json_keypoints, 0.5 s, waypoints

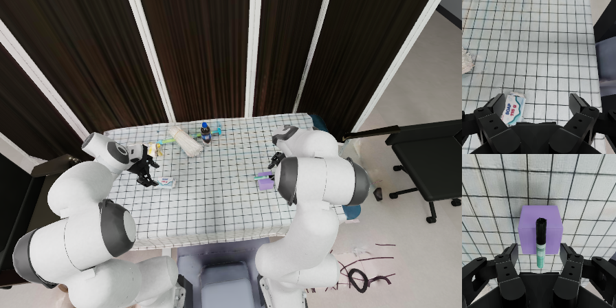R 468 -291 107, -1 49 -87, -100 -3 0, 57. L 447 249 222, 2 -50 -87, -100 -4 0, 85. Camera -135 -48 1167, 57 -4 -82, -10 -99 -2
{"right": {"points": [468.9, -350.3, 211.1, 506.2, -290.1, 106.8, 429.3, -292.3, 106.5]}, "left": {"points": [445.2, 308.8, 326.4, 394.8, 247.2, 222.3, 499.7, 251.2, 222.1]}}

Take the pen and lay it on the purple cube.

{"right": {"points": [469.0, -383.5, 270.5, 518.9, -322.6, 165.9, 414.1, -326.2, 166.3]}, "left": {"points": [445.3, 308.8, 326.4, 394.9, 247.3, 222.4, 499.7, 251.1, 222.2]}}
